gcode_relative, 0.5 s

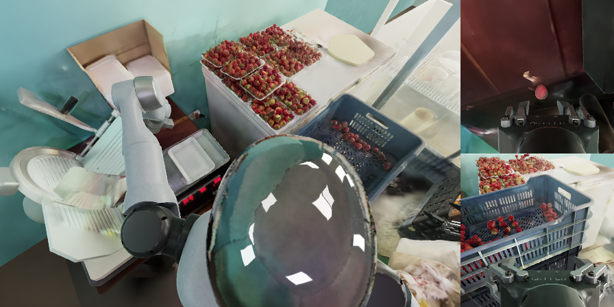R 294 -576 340, 70 41 -59, 48 -88 -4, 102. L 399 607 84, -32 47 -83, -83 -56 0, 51. Camera -56 36 1045, 49 11 -87, 22 -98 0

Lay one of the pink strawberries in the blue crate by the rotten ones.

T1 G91 G1 X8.0 Y22.1 Z6.1 A0.0 B0.2 C2.0 S96.2
T2 G91 G1 X-4.9 Y8.8 Z-16.3 A0.1 B0.0 C0.3 S46.4
